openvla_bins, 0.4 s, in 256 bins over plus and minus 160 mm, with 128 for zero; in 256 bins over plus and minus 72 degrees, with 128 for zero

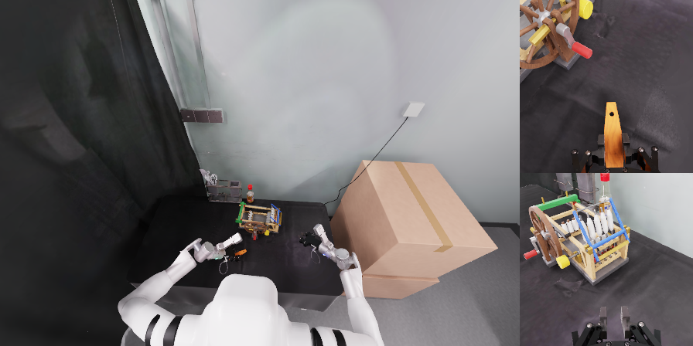R 239 359 1165, -62 -22 76, 74 -48 47, 17. L -130 464 1161, 55 34 76, 46 65 -61, 21. Camera 1213, 3 -69 -73

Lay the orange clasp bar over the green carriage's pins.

128 128 128 128 128 128 62 128 127 127 128 128 128 0
